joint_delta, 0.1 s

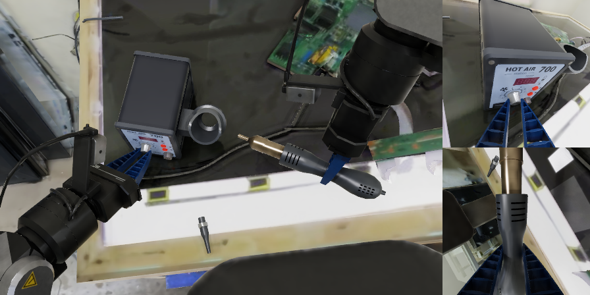R joints -106 -70 101 -92 40 -85 70, 277 -167 137, -49 28 -82, 67 -49 -56, 26. L joints 12 31 0 -136 -123 -51 -83, 362 136 61, 68 -57 -46, -49 -82 29, 15. Camera 141 18 720, 32 -3 -95, -11 -99 0

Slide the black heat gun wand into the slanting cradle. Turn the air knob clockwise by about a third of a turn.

R498500503500498501499474 L499497498493491499494512
